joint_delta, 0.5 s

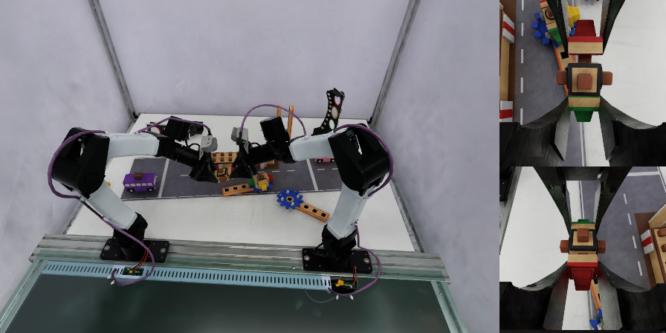R joints 37 88 50 5 -49 -28, 235 22 136, -3 93 -36, 100 4 1, 31. L joints -23 78 43 -18 51 46, 233 80 112, 5 -87 -50, -100 -5 0, 31. Camera -459 -83 819, 72 5 -69, 6 -100 -1

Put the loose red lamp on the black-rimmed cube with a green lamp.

R513509502510488499469 L479491519541539492469
